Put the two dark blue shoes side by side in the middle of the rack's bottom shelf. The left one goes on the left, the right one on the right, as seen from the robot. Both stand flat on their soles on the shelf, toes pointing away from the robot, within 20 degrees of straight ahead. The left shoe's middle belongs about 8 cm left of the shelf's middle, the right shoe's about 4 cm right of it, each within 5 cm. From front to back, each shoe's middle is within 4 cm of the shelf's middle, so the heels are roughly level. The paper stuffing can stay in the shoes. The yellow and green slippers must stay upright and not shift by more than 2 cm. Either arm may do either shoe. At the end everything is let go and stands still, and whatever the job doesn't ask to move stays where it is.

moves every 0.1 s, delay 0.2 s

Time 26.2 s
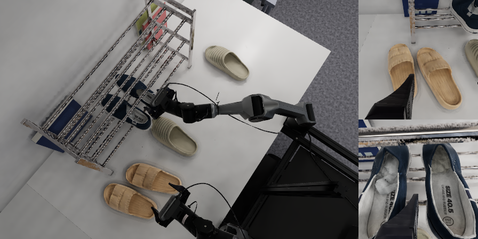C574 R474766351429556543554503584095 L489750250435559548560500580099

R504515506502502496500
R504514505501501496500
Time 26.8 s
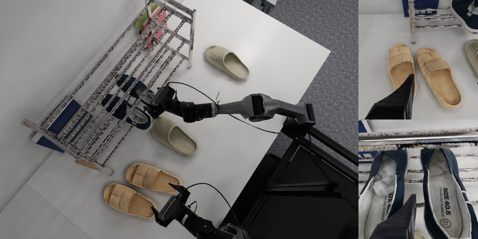C574 R474767352429555544554502584098 L489750250435559548560500580099

R501503500
hold
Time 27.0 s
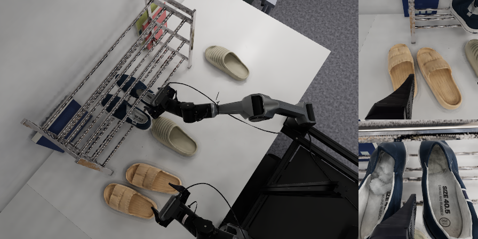C574 R475768353430556545554501584098 L489750250435559548560500580099

hold
hold
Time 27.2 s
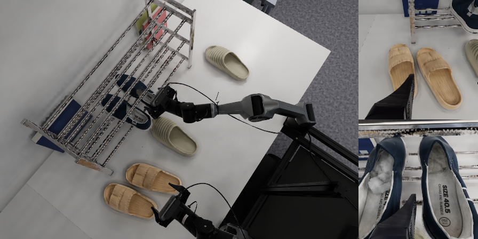C574 R475768353430556545554500584098 L489750250435559548560500580099

hold
hold
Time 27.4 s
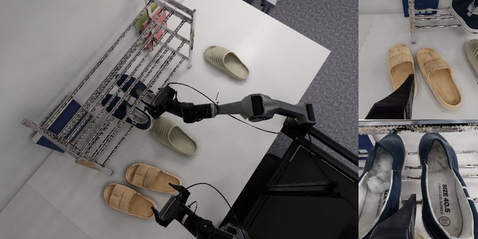C574 R475769353431556545554500584098 L489750250435559548560500580099

R507493493
R514486487
R523476480
